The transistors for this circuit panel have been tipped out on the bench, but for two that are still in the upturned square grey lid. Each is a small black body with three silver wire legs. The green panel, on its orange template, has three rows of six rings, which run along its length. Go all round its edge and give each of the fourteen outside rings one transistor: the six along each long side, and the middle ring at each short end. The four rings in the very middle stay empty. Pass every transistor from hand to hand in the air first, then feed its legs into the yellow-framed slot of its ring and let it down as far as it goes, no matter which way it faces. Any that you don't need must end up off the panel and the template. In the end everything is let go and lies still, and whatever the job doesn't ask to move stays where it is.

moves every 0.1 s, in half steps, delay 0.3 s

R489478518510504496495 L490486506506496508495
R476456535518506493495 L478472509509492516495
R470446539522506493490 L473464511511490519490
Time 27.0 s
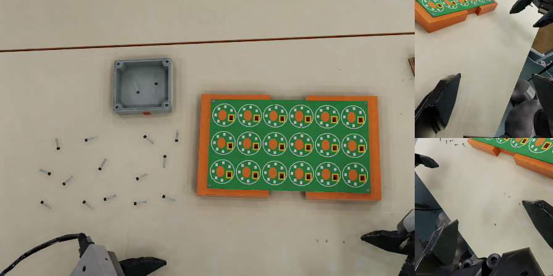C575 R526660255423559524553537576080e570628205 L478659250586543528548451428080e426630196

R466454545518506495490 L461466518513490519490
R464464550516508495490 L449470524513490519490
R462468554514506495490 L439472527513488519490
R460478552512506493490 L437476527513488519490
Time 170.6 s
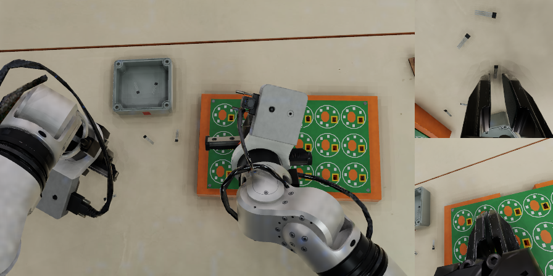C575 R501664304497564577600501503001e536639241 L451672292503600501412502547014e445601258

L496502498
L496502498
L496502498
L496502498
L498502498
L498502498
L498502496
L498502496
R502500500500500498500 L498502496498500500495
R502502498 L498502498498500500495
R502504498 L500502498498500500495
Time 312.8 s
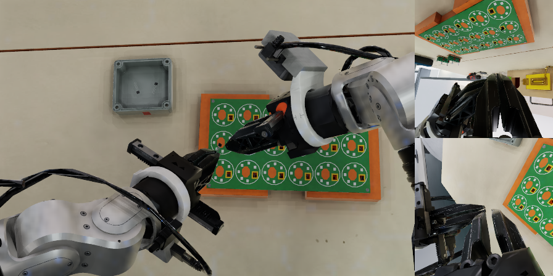C575 R494643287420559491545570556008e545609257 L490645287545570556417509556002e428603246

R483472511
R494480510
R500490506
R500492502
R500496502
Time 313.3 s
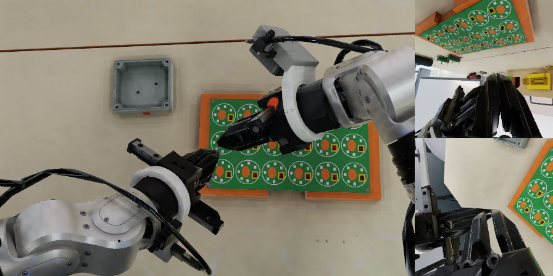C575 R492641288420559490544570556008e543608258 L490645287545569556418508556002e428603246

R498492504504502506500
R498488506504502506500
R498484506504502506500
R496480508504502506500
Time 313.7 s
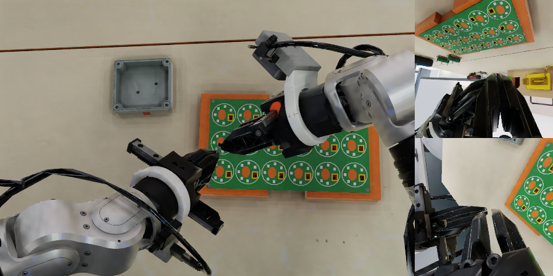C575 R492643287420559489545570555008e543609258 L490645287545570556418508556002e428603246

R494480508504502506500
R496480508504502506500
R496480508502502506500
R496480508502502506500
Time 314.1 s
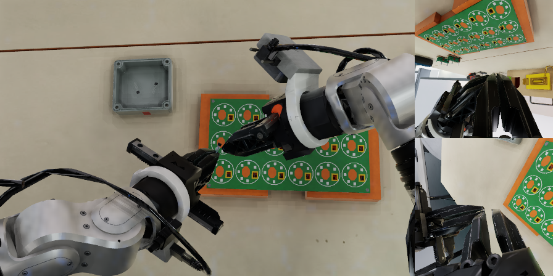C575 R493644287420559490545570555008e544609257 L490645287545570556417508556002e428603246

R496480508
R494480508
R494480508
R494480508
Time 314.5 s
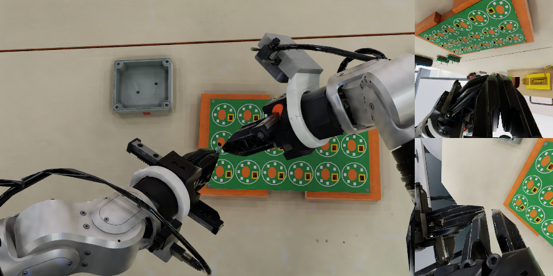C575 R493644287420559490545571555008e544609257 L490645287545570556417508556002e428603246

R494480508
R494480508
R496484506
R498490504
R498494502
R500496502
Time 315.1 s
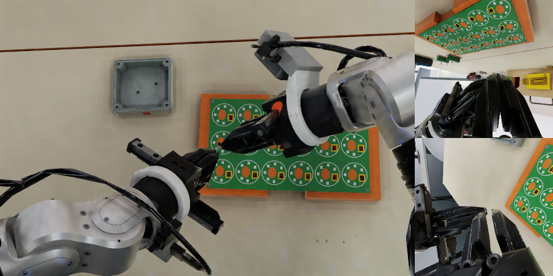C575 R492642288419558491544571555008e544609257 L490645287545569556417508556002e428603246

R500496502
R498496502
R500496502
R500496502
R500496500
R500496502
R500496502
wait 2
R496498502
R494500502
R490504500
R488504499
R492502500
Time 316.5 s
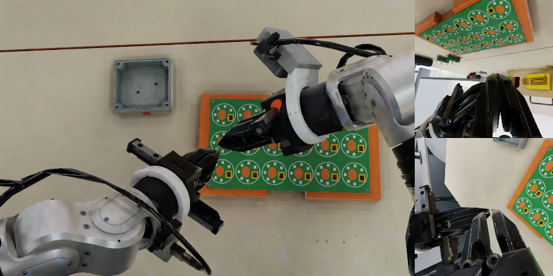C575 R492642288419557491544571555008e543609257 L490645287545569556417508556002e428603246

R498504498
hold
hold
hold
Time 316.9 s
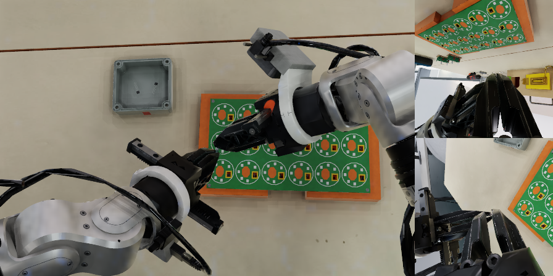C575 R490642288419557491544571556008e543609258 L490645287545569556417508556002e428603246

hold
hold
hold
hold
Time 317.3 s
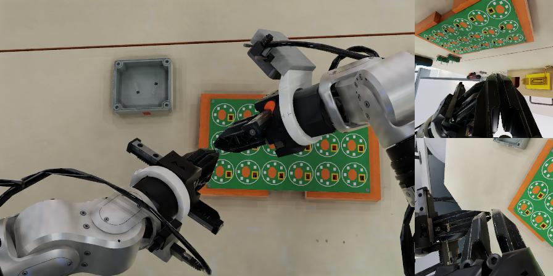C575 R490643288419557491544571555008e543609257 L490645287545569556417508556002e428603246

R500500500502500500495
R500500500502500500495
hold
hold
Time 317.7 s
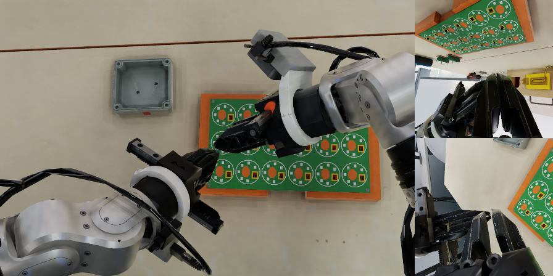C575 R490643288418557491544571556004e543610257 L490645287545569556417508556002e428603246

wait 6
L500500500500500500514
L500500500500500500513
L500500500500500500508
hold
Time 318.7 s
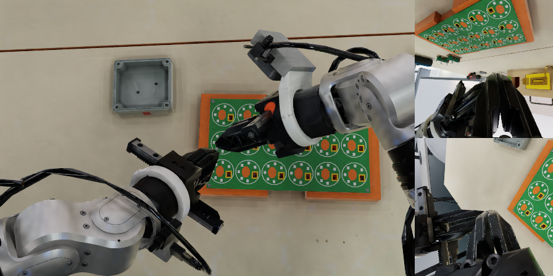C575 R490643288418557492544570556001e543610257 L490645287545569556417508556006e428603246

hold
hold
R512498501502512494500 L496498496492490492517
R524494499505524488500 L494496494483478481517
R536492494510532490500 L494494490477470473509
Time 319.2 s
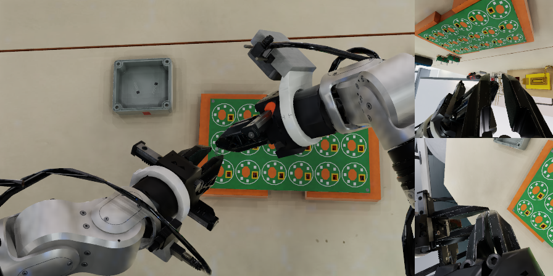C575 R490643288418557492544570556001e545611256 L490645287545569556417508556014e427603245

R542490490516534495500 L494492490475468471500
R544488492522532495500 L492492490477468471500
R542486494526530493500e555534444 L490492490477470471500
R542492494529530489500e555524444 L488494489475470471500
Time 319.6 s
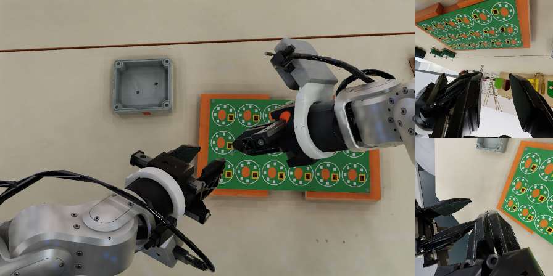C575 R496645288423563506558565549001e550616253 L489644287545570556412522543030e426603244

R536502492527530487500 L488494489475470471500
R527506489525528487500 L489496487475468471500
R534504498525530483500 L487498487475468473500
R534506498523530479500 L487498487475468473500
